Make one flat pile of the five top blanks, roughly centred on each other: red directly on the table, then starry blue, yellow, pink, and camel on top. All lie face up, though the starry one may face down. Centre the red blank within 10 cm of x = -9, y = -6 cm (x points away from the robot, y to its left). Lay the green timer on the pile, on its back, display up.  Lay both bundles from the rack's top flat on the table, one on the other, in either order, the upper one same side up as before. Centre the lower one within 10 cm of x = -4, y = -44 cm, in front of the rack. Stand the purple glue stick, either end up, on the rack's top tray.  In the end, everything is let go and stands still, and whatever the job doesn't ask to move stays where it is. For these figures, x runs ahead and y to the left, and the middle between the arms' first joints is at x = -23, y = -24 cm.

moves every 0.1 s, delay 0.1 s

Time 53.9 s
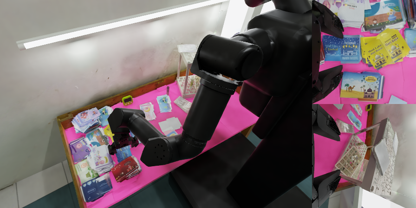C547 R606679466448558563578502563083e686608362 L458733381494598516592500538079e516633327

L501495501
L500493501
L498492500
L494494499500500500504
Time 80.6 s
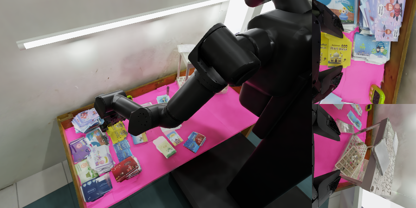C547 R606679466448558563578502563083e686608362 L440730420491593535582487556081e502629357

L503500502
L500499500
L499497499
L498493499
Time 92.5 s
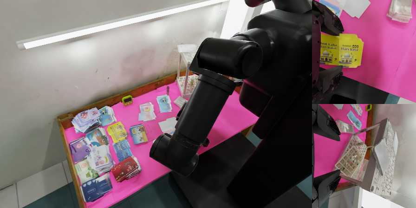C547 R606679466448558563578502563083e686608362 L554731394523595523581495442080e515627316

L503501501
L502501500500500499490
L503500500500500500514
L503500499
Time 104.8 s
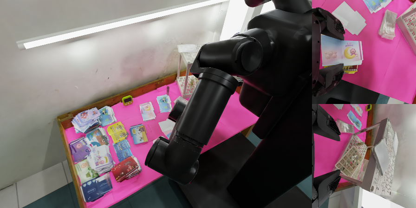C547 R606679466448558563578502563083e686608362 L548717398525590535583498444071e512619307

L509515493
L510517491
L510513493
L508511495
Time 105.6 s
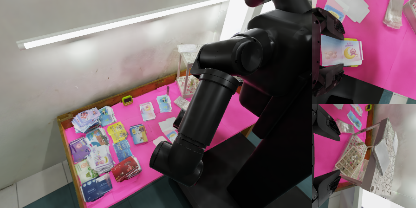C547 R606679466448558563578502563083e686608362 L553726393526590534582498443071e515620307

L502504499
L501506500
L501505501
L500503501
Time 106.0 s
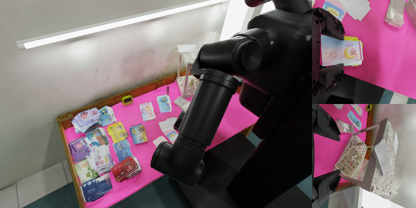C547 R606679466448558563578502563083e686608362 L554728392526590534582497443071e516621307

L500502502
L500501501500501500514
L501500501500501500513
L501500501500500500510
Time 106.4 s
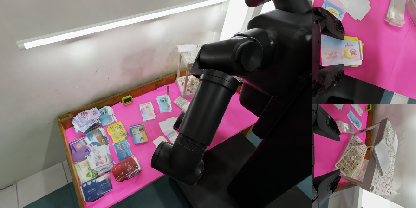C547 R606679466448558563578502563083e686608362 L554729393526590534582498442075e516621307

L500500500500500500505
hold
hold
hold
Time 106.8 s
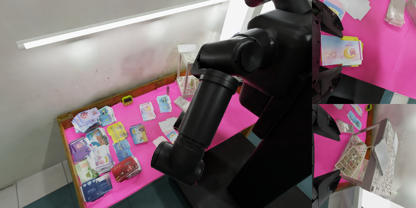C547 R606679466448558563578502563083e686608362 L554729393527590534582498442083e515621307

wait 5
L491481502
L482462503
L471468504501495501500
L467483503500490501500
L474493500499491501500
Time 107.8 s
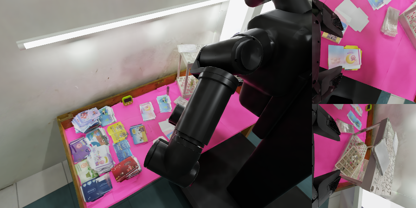C547 R606679466448558563578502563083e686608362 L546718394525590535584498446083e512616305

L473497503499490501500
L469500503499487500500
L468500504500488500500
L468501502499488500500
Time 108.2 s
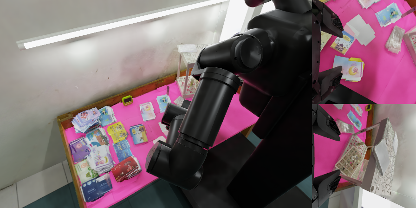C547 R606679466448558563578502563083e686608362 L534716396518591538592498460083e514615302

L466500503499487500500
L469500503499488501500
L468501503499488501500
L466501504499487500500
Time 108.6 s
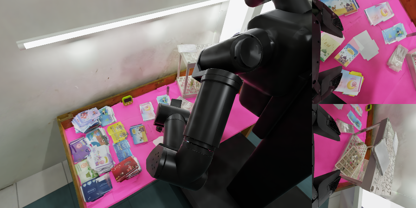C547 R606679466448558563578502563083e686608362 L520716397511591539598498478083e517617302

L467500504500488501500
L468499505500488501500
L466500504499487500500
L468499505500488501500
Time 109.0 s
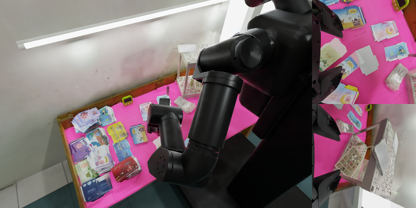C547 R606679466448558563578502563083e686608362 L506717399503592539600499496083e520620304

L468499505500488501500
L467500504500487500500
L468500505500488500500
L468501505500487500500
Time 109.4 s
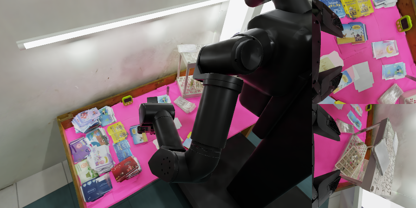C547 R606679466448558563578502563083e686608362 L493717400495592539599500513083e522625308

L468502505500487501500
L470501505500488501500
L485501503500494500500
L491506503
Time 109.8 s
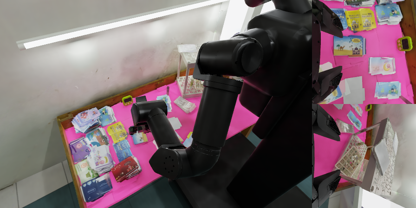C547 R606679466448558563578502563083e686608362 L482717401489592537596501527083e524629313

L492512501
L491512501
L492510501
L494508501500499500500
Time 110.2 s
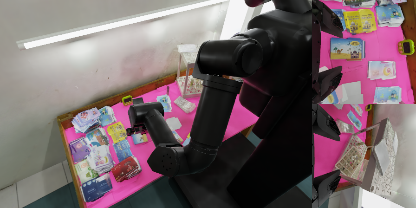C547 R606679466448558563578502563083e686608362 L479721402489592538596501528083e522629315

L495507500
L496506501
L497506501
L497506501
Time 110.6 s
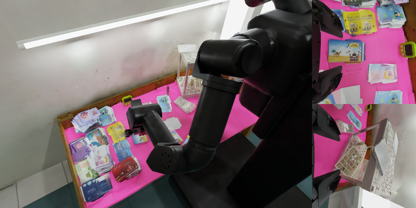C547 R606679466448558563578502563083e686608362 L477724402488592538596501529083e521630317

L497505500
L498503500
hold
hold
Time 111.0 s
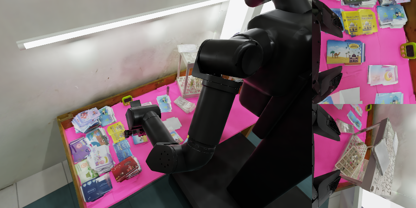C547 R606679466448558563578502563083e686608362 L476725402488592538596500529083e521630317

hold
L500503500
L500506500
L500507500499500500500
L501507500
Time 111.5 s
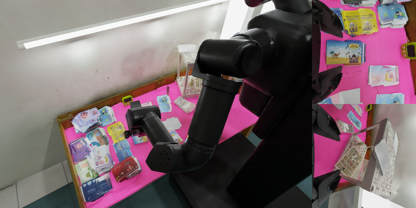C547 R606679466448558563578502563083e686608362 L476727402488592537596501528083e521630318

L501507501
L502508500
L501505500
L501503500
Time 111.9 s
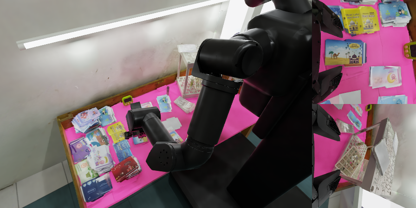C547 R606679466448558563578502563083e686608362 L476730402488592537596501528083e521631319

L501503501
L501502501
hold
hold
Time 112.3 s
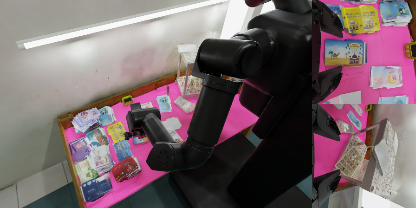C547 R606679466448558563578502563083e686608362 L476730402488592537596501528083e521631319

hold
hold
L502501500
L502501500
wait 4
L500500500500501500483
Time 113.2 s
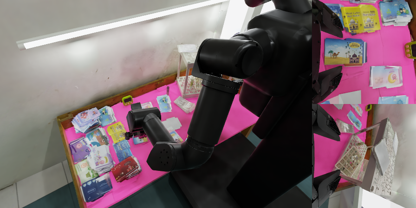C547 R606679466448558563578502563083e686608362 L476730403488592537596501529083e521631319

L500500500500501500483
L499500499500500500486
L501500500500500499492
L501501500500500499494
